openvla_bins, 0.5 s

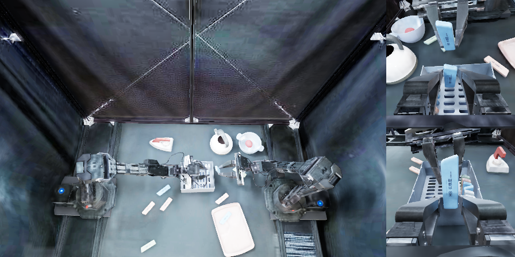R 130 204 1167, -95 14 27, -1 -89 45, 20. L 62 212 1171, 87 11 47, 5 95 -32, 20. Camera 1252, 1 -44 -90

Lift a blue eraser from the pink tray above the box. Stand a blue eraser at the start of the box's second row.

128 128 128 128 128 128 0 131 131 138 127 125 128 0
